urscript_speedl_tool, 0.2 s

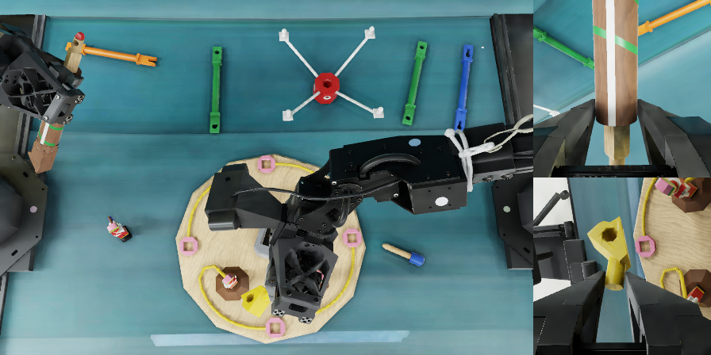R 16 599 30, -30 84 -45, 11 50 86, 14. L -263 555 302, 21 89 41, -78 -10 62, 29. Camera 775, 1 96 28, 100 -1 0

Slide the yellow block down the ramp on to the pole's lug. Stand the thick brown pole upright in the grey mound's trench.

speedl(in_tool([0.085, 0.049, -0.028, 0.04, -0.18, 0.12]), a=5) # right
rq_move(255) # right
speedl(in_tool([0.007, -0.057, -0.038, 0.17, -0.21, 0.20]), a=5) # left
rq_move(188) # left
